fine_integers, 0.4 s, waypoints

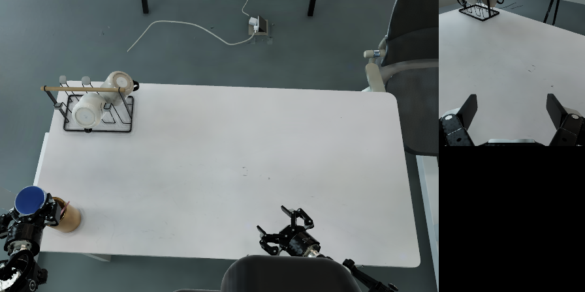R 300 -79 126, 66 56 -50, 65 -76 0, 87. L 299 548 229, 83 24 -50, -28 96 0, 77. Camera 72 55 1209, 38 2 -93, 4 -100 0
30022,-7871,12570,-23038,-8492,-13296,8708,29887,54763,22869,-2928,20796,1674,7707

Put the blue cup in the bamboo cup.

30015,-7842,12566,-23034,-8493,-13295,8800,29846,54821,20911,-2936,20798,1679,3693
